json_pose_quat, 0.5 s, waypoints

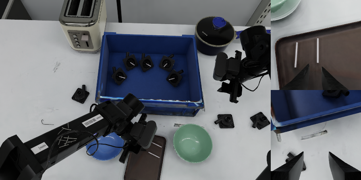R 377 -242 150, 10 22 -97, 96 -26 4, 39. L 192 5 37, -25 -51 -82, -91 42 1, 17. Camera 41 32 776, 44 1 -90, 3 -100 0
{"right": {"position": [0.377, -0.242, 0.150], "rotation": [0.056, -0.786, -0.606, -0.107], "gripper": 0.039}, "left": {"position": [0.192, 0.005, 0.037], "rotation": [0.253, 0.518, -0.802, 0.154], "gripper": 0.017}}

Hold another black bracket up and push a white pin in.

{"right": {"position": [0.313, -0.423, 0.092], "rotation": [0.007, -0.717, -0.697, -0.002], "gripper": 0.038}, "left": {"position": [0.192, 0.005, 0.038], "rotation": [0.253, 0.519, -0.802, 0.154], "gripper": 0.016}}
